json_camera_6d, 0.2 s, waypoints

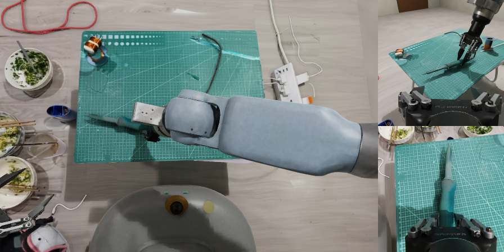R -139 1 660, -48 5 88, 14 -98 14, 30. L -351 131 509, 53 -57 62, 75 67 -3, 90. Camera 989, 7 -13 -99
{"right": {"position": [-0.139, 0.001, 0.660], "rotation": [-0.867, -0.184, -0.463, 0.136, -0.981, 0.136], "gripper": 0.030}, "left": {"position": [-0.351, 0.131, 0.509], "rotation": [0.397, -0.483, -0.780, 0.746, 0.666, -0.032], "gripper": 0.090}}

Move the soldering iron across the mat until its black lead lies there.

{"right": {"position": [-0.140, 0.003, 0.666], "rotation": [-0.853, -0.245, -0.460, 0.198, -0.969, 0.148], "gripper": 0.000}, "left": {"position": [-0.351, 0.131, 0.508], "rotation": [0.399, -0.479, -0.782, 0.737, 0.675, -0.037], "gripper": 0.090}}
